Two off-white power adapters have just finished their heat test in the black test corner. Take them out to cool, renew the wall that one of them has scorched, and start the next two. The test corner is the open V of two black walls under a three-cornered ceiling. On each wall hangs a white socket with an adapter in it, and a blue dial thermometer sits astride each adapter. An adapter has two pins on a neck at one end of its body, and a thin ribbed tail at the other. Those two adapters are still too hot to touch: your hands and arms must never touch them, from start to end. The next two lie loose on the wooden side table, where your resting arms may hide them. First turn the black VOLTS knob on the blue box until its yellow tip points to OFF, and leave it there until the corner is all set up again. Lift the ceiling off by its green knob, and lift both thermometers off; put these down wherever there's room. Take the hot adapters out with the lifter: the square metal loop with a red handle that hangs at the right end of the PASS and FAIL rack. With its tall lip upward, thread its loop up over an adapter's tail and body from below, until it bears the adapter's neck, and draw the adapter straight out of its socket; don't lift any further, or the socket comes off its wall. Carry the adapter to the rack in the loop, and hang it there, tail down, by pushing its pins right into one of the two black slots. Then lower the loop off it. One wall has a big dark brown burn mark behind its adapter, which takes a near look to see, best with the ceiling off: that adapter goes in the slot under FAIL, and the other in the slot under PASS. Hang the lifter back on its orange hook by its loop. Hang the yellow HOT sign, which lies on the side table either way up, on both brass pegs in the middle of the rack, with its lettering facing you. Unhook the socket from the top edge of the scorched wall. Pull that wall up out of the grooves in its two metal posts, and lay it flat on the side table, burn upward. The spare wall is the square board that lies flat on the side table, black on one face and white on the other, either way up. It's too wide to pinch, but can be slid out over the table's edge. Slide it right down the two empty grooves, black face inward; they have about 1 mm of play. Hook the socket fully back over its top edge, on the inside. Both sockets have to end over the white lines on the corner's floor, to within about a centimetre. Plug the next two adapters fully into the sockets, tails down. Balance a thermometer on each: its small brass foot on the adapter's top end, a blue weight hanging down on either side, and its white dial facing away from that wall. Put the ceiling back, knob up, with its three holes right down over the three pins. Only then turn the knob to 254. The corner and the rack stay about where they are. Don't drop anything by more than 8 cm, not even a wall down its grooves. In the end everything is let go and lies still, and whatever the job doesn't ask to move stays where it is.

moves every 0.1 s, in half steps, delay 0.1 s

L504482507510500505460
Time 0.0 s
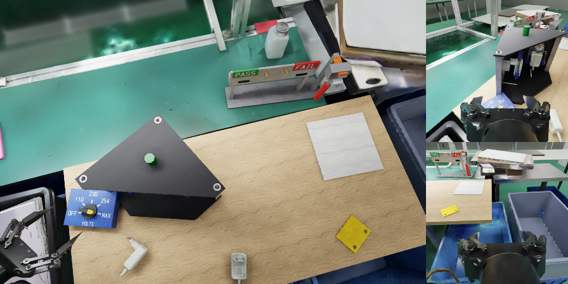C573 R663655196481557580597498524088e609625078 L419656254549558565581499441088e388619114

L508462517521498511460
L511442525530498516460e517496480
L517432528535498517472e517494480
L517434525535498517484
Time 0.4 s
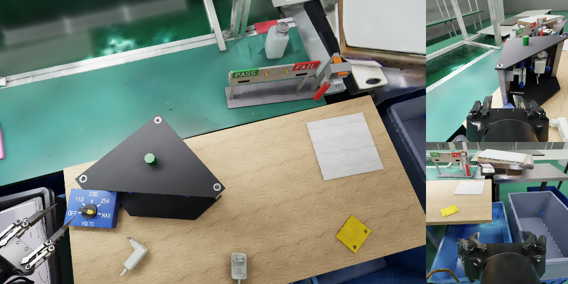C573 R663655196481557580597498524088e609625078 L420647258543551575581515443041e390620112

L517434525535500517494
L517430528536498519500
L515428529537498518500
L520430528536500516500
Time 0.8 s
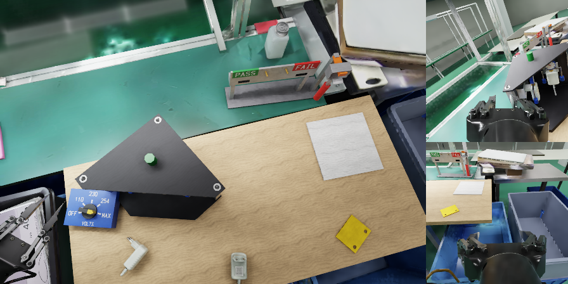C573 R663655196481557580597498524088e609625078 L423633264536535586578539451030e393624109

L517432528535498517500
L518432526535498517500
L520430525536498516500
L520432528536498516500
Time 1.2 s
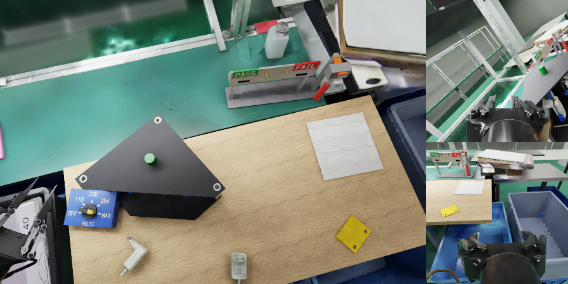C573 R663655196481557580597498524088e609625078 L425621269532519593573558463030e394629111

L521432527536500516500
L521432527535500517500
L518432526535500517500
L521430527536500516500
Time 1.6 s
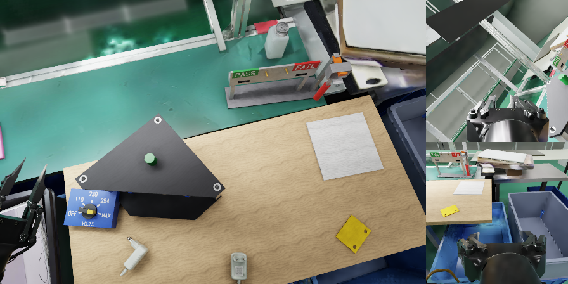C573 R663655196481557580597498524088e609625078 L428605275529496596563576484030e391634117

L516434526536498516500
L514436528535498517500
L513436529533498516500
L510448523528500513500
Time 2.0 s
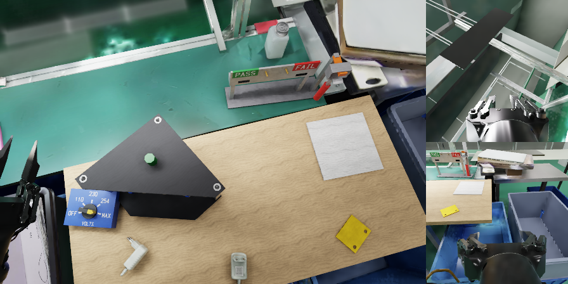C573 R663655196481557580597498524088e609625078 L432591280530475592552585507030e385636126

L508460517521500508500
L502472514514498506500
L504480510510500505500
L500490506507500502500
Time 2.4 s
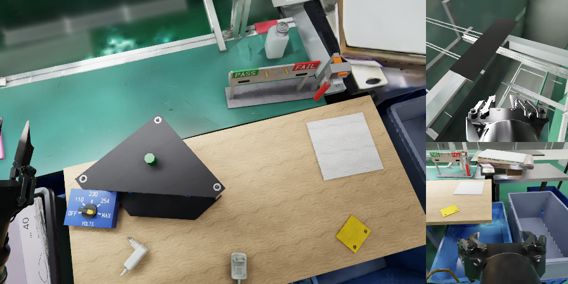C573 R663655196481557580597498524088e609625078 L434583283532464588547587518030e381635134

L497496503
hold
hold
hold
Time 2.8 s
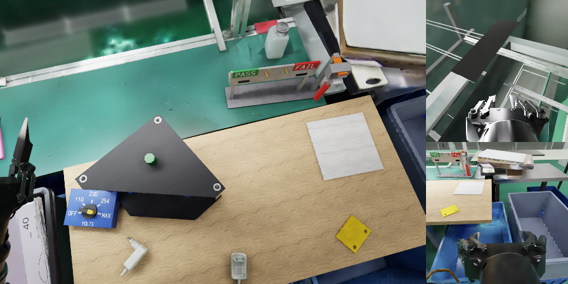C573 R663655196481557580597498524088e609625078 L434582284532463587546586520030e380635136

L498500504e498500504
L501502516501498504500e492496518
L505506533502496511500e484492536
L510508547505494517500e477488555
L517510560507494520500e472482571
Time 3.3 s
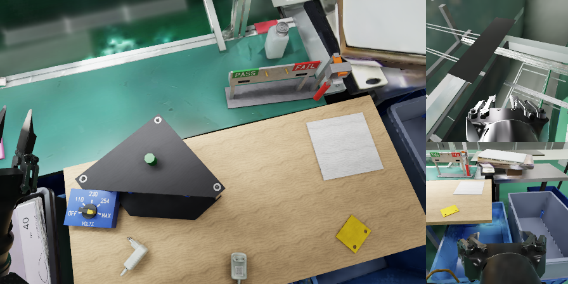C573 R663655196481557580597498524088e609625078 L435583288532463587540589523030e378634141

L526512571511494527500e469474585
L534510577514492536500e470462595
L541506581516490542500e473450602
L551500578522490548500e478436606
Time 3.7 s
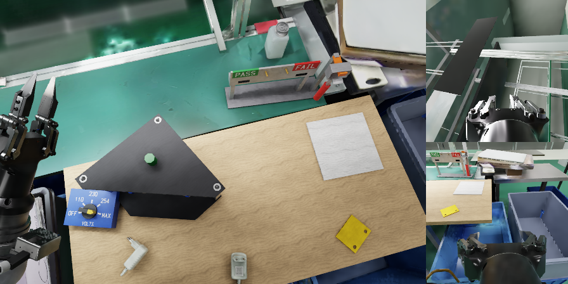C573 R663655196481557580597498524088e609625078 L441585303536463585517593533030e372627158

L560496572528492555500e486422607
L566492567534494561500e493410603
L566488559539494567500e502398595
L567486547543494572500e511388584
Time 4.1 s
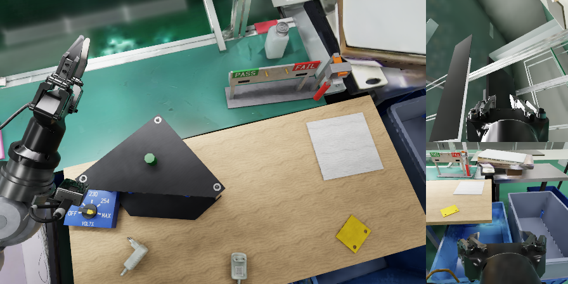C573 R663655196481557580597498524088e609625078 L454583316548461579477581554030e370611179

L565488536546498575500e520382570
L558496526546500577500e530376557
L539498519547500579500e535374539
L526500511546504577500e541382525
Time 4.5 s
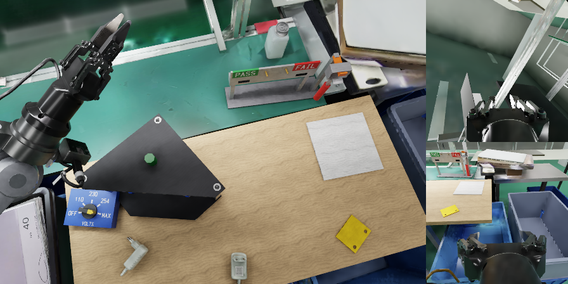C573 R663655196481557580597498524088e609625078 L468581322568468566444535575030e374587193

L509508510541504576500e545388514
L494508508537502571500e545398502
L480508505532502565500e543412494
L470506503525502558500e539426489
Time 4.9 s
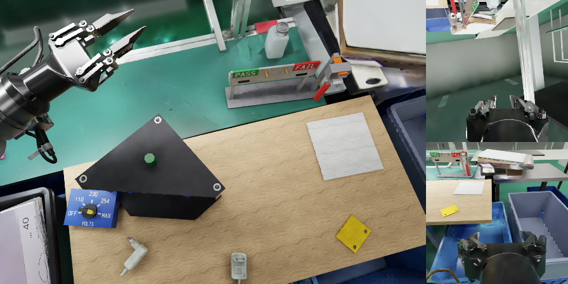C573 R663655196481557580597498524088e609625078 L471583323582492557443479579030e383565196

L466504504520502546500e535440488
L470500503514502533500e526458490
L480502502507500520500e515476492
L490498501504500507500e506490495
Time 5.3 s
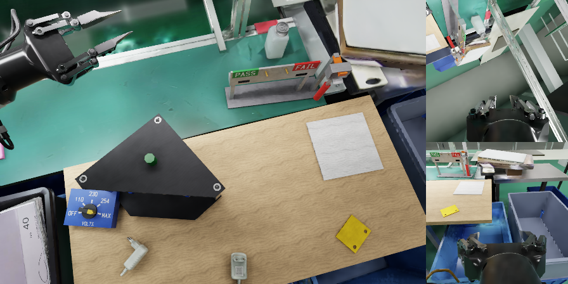C573 R663655196481557580597498524088e609625078 L465583323583510555455453576030e389554194

hold
hold
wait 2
L485520481495502510500
L471540462489506521500
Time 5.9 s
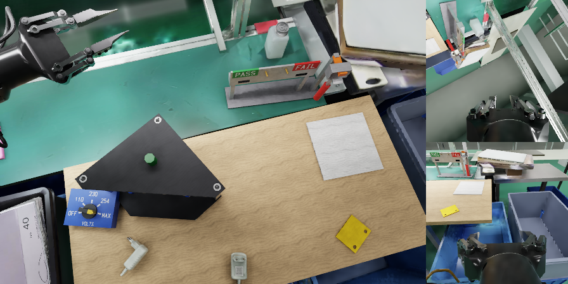C573 R663655196481557580597498524088e609625078 L464584322583512555457452576030e390553193

L458554444484508528500e479508459
L450560435481508530500e480508456
L447558432481510530500
L448560431481510533500
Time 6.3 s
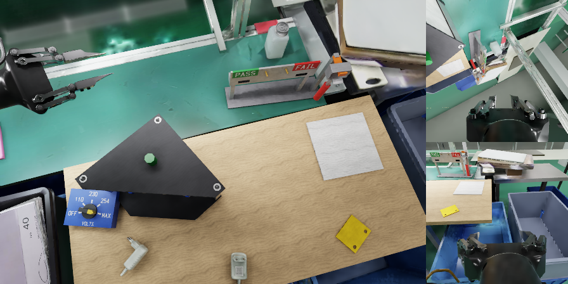C573 R663655196481557580597498524088e609625078 L455597310581535546472454584030e388552187

L444562435481510533500
L443564433483510532500e505486476
L443566433481508533500e507486478
L447562432481510533500
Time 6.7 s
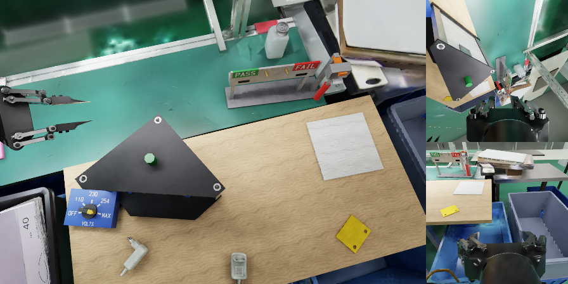C573 R663655196481557580597498524088e609625078 L444610296573560534489462592030e390548182

L450564429481512533500
L447566429481510533500
L448568428480510532500
L448568428480512532500
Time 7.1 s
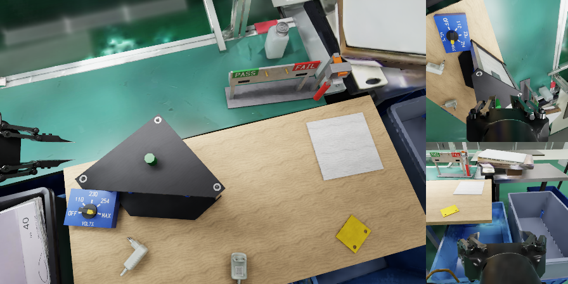C573 R663655196481557580597498524088e609625078 L432624282558580519504474596030e394543179

L448572428480512534500
L450574427480510534500
L458586433480510529500
L462598440482508525500
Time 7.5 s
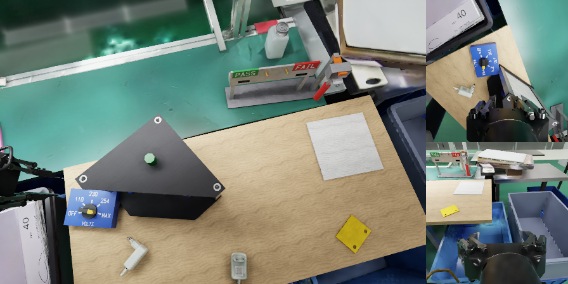C573 R663655196481557580597498524088e609625078 L421638267537593503516490598030e399538180

L474610456488506516500
L485614468492504512500
L495600480494502505500
L502580487e477530529
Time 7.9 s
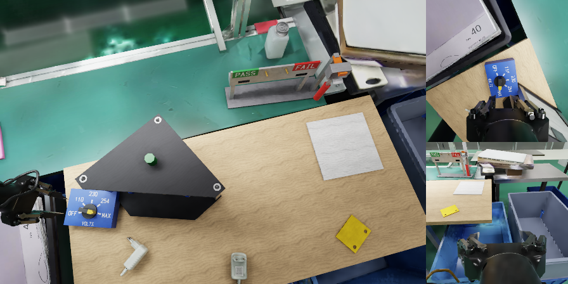C573 R663655196481557580597498524088e609625078 L415659260525597495521499598030e400539186

L502554496e478526517
L507538499
L506520503
L504508502
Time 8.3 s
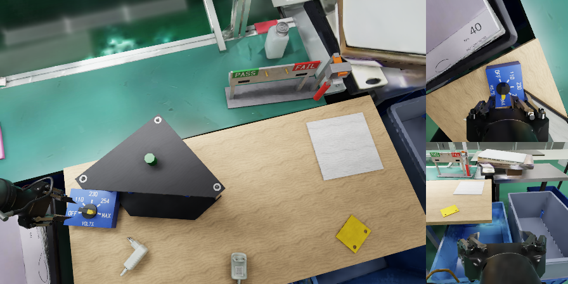C573 R663655196481557580597498524088e609625078 L414669259525597494521501598030e397543190

L503502503
L503502503
L503502503
L503502503
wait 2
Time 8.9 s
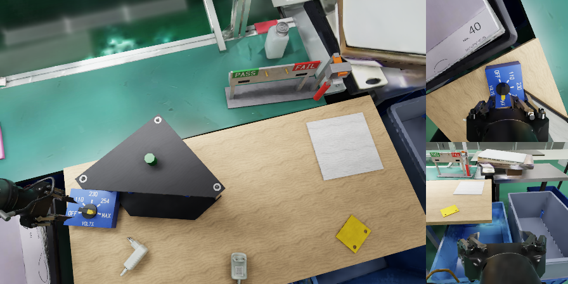C573 R663655196481557580597498524088e609625078 L415670259525597494521501598030e397544191

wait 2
L508524500
L516546499501498501500
L517550492
L515540492
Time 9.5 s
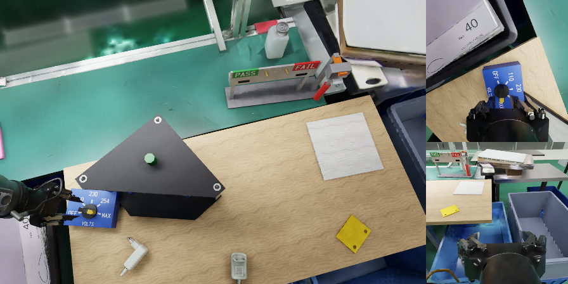C573 R663655196481557580597498524088e609625078 L416676259525597495520500598030e396545193

L510530496
L509522498
L504510499
hold
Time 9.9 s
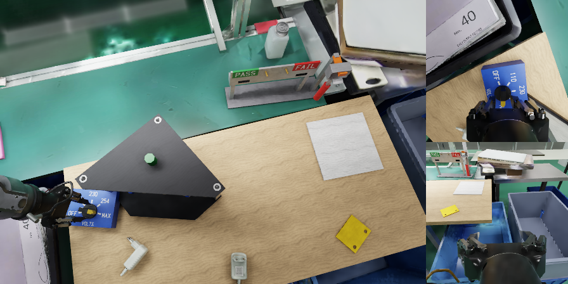C573 R663655196481557580597498524088e609625078 L418681259525597495520500598030e395547195

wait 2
L499502499500500500494
L499502499500500500494
L499502499500500500488
L499502499500500500488
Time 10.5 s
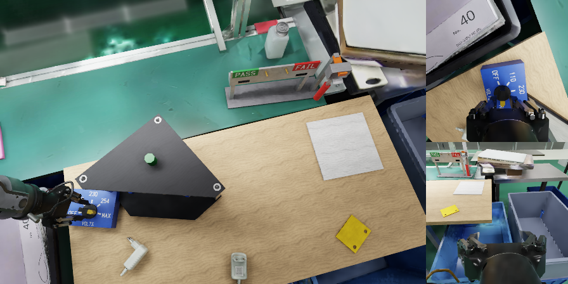C573 R663655196481557580597498524088e609625078 L419681259525597495520500598024e395547195

L499500499500500500488
L500500500500500500490
L500500500500500500492
L500498500500500500494
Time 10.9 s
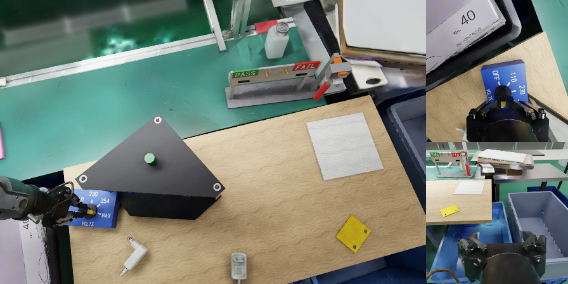C573 R663655196481557580597498524088e609625078 L418682259525597495520500598010e395548195

L500498500500500500495
L500500500500500500495
L500500500500500500504
hold
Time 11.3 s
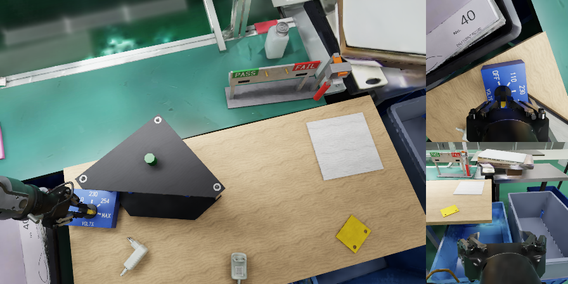C573 R663655196481557580597498524088e609625078 L418682259525597495520500598010e395548195

hold
hold
R474492518500494500462 L500500500500478503500
R448484538497486500462 L499500501501458504500
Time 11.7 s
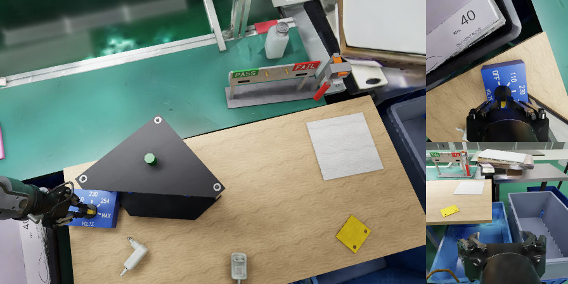C573 R663655196481557580597498524088e609625078 L418682259525597495520500598010e395548195

R421474558497478500472e528466513 L500500500501452504500
R409470566497476500491e532458517 L500498500500450503500
R405476564494476500500 L500498500500452503500
R403472566496476498500 L499500499500452503500
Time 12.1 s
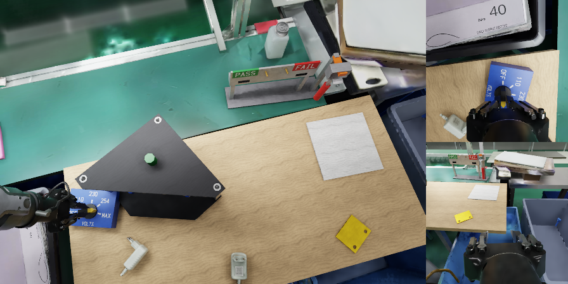C573 R647650208470559575593500538050e615619081 L418682259522597504482500598010e397544192

R403472566496474498500 L499500499498452504500
R403472566497474500500e546462545 L499498499498452504500
R403472563497476500500e546460548 L499498499498452504500
R402478559496476498500 L501500499498452504500
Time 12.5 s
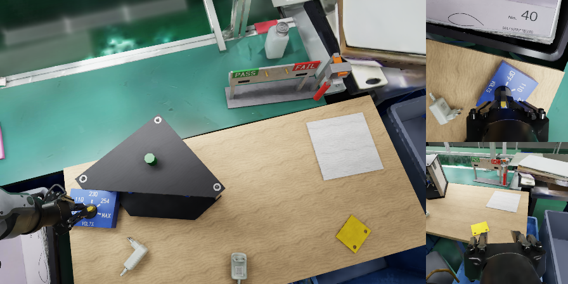C573 R627644222457560567585501553050e624614090 L418682259517598511447500585010e397542189

R399478559497476500500 L500500497498452504500
R399478559499476501500 L500500497499452501500
R398480557499478501500 L500498497499452501500e525480510
R397482556499478501500 L500498497497452503500e540470520
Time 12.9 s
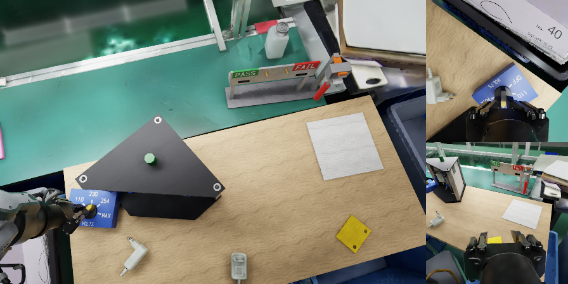C573 R607639234447561558575502566050e632609103 L418682259510598515420499560010e398542187

R397482553499476501500 L500500497494452503500
R398484551500478503500 L500500497494452503500
R397486550500480503500 L501500499496454501500e551472530
R394488547500480503500 L503500497496454501500e565468536
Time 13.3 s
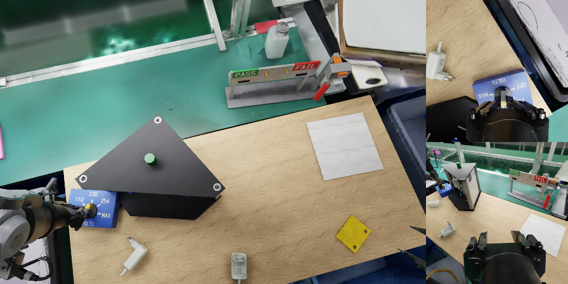C573 R586636245437561549563504577050e639604120 L417682259504599514404500526010e404538191

R392490544501478501500 L502500496496452501500
R393492543501478501500 L503500497496452501500
R393494543501480504500 L503500497496454501500
R396496543501482504500 L503500497496454498500
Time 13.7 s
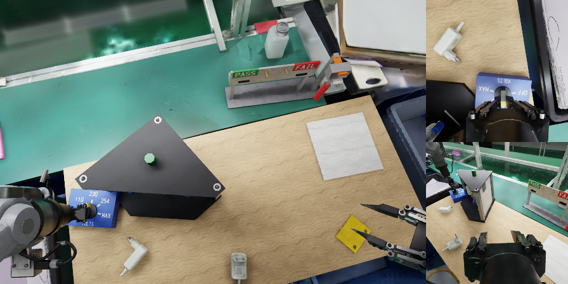C573 R563633255429559539551504586050e642598140 L417682259498599512401499490010e414533197

R396498540501482504500 L503500497496452498500e550486528
R393496540501482504500 L503500497496452498500e551488530
R392498538503482506500 L503500497496452498500
R390498537503482506500 L503500500496452498500
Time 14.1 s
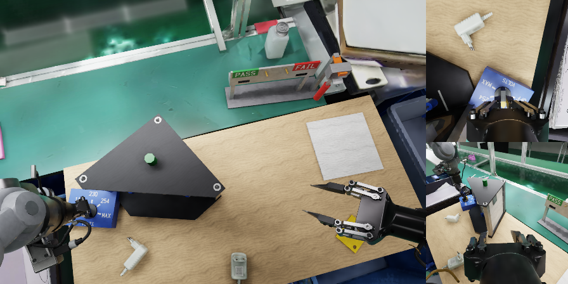C573 R543632262423556531540504591050e641595158 L417682258495599509409500459010e422531201

R392502533503484506500 L503500500496452498500
R391500534504484507500 L503500500497452497500
R391504531504484507500e456484594 L503500500497454497500
R391504534504486507500e447484594 L503500500497452497500
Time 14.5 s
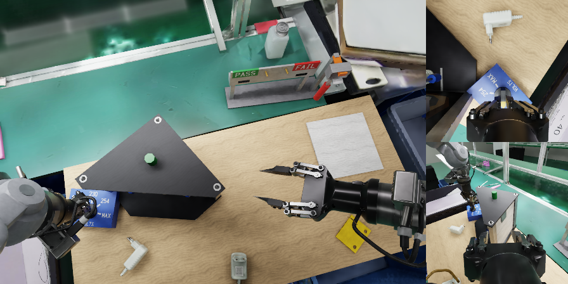C573 R517632270417551521526503596050e633593181 L417682258494600504433500425010e428530206

R392506533503486506500 L503500500497452497500
R391502534503484506500 L503500500499452496500
R393504534503486506500 L503500500499452496500
R396502534504486507500 L503500500499452496500
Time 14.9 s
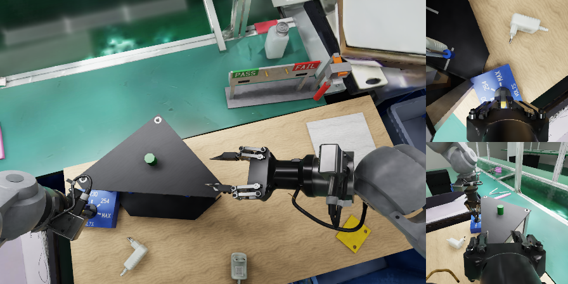C573 R493632276413547512515502599050e621592200 L418682258496600501465500406010e430531207

R416502530503488506500 L503500500499452496500
R436502525501492504500 L503500500499450496500
R459500521503496503500 L503500500499450496500e478504493
R468502513501496501500 L501500501500452494500e474504492
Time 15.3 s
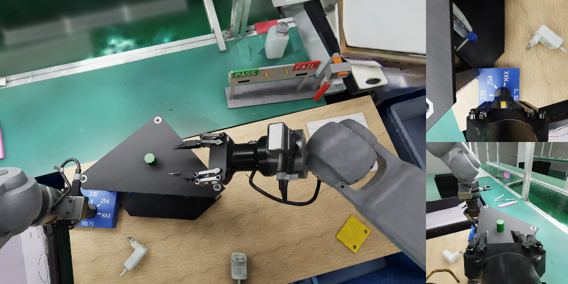C573 R477633281410543506507500600050e609594212 L418682258498600500501500400010e429531208

R484500506 L504500502502472496500
R496500504 L501500501501492499500
hold
hold
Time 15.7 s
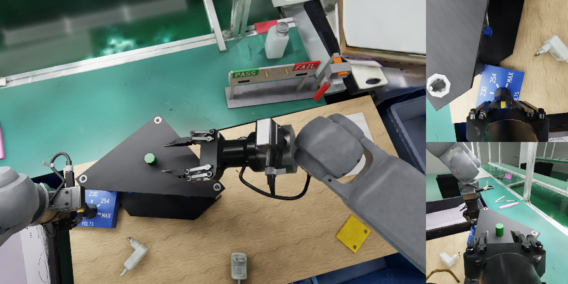C573 R474633282410543505505500600050e605595214 L418682258500600500517500402011e427532207

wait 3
R480514502503502503500 L501498501500500500520
R462526502 L501498501500500500520
R456530494 L500498503500500500515
R500500500 L500500500500500500505
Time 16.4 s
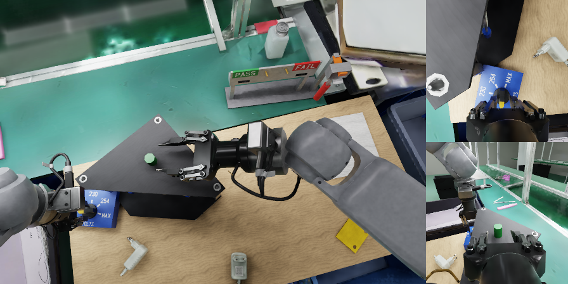C573 R469636282409542506506499600050e604596216 L419681257501600499518499402026e427531206

R500500500
R496502504 L500498500
R488502492 L500496500
R497502497
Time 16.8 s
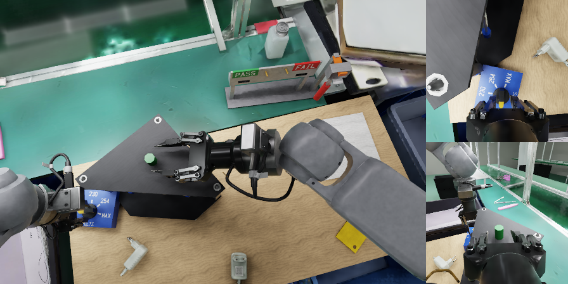C573 R468636282409542506506498600050e603597216 L419681257501600499518499402029e427531206

L497498503
L497498503
L497496503
R490508501 L497470503
R480514502 L497444506
R479514500 L497436508
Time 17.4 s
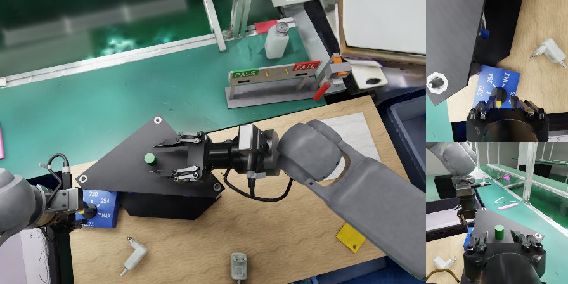C573 R467637282409542506506498600050e602597217 L419680256501600498519498402030e427530205

R484508501 L495442510
R491504502 L495464510
L494484511e493498490
L494494505e493502495
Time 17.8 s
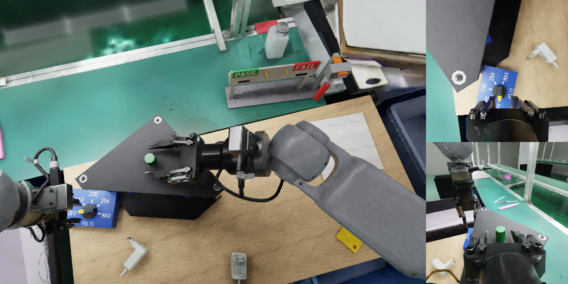C573 R464639282409542506506499600050e600598218 L419670257501600499518499402030e429526198

L497494506
L497494506
L497496506
L497496506
L497496506
L497496506
L497496506
L496496504
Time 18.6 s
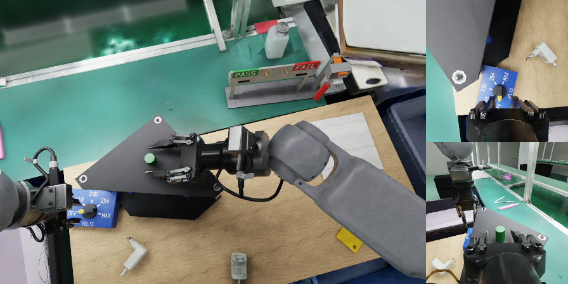C573 R464639282409542506506499600050e600598218 L419670257501600499519499402030e428527198

L497496503
hold
hold
R500500500500500500460
R501500499500500500460
